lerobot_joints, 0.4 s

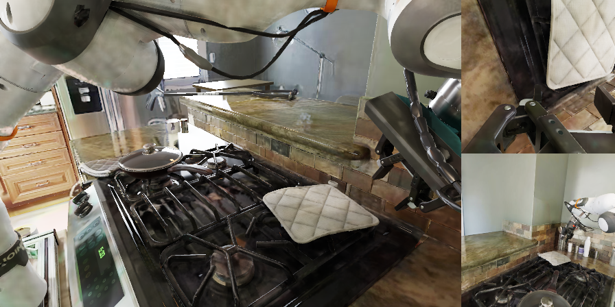R joints -25 50 -31 -54 49 86 -35, 621 -387 185, 17 45 -88, 26 84 48, 59. Camera 185 -569 422, 50 78 -38, 84 -55 -4
{"j1.pos": -25.4, "j2.pos": 50.0, "j3.pos": -31.2, "j4.pos": -54.0, "j5.pos": 49.1, "j6.pos": 85.5, "j7.pos": -34.8, "grip.pos": 67}

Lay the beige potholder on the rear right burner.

{"j1.pos": -26.6, "j2.pos": 51.2, "j3.pos": -30.7, "j4.pos": -51.1, "j5.pos": 49.3, "j6.pos": 82.8, "j7.pos": -33.4, "grip.pos": 68}
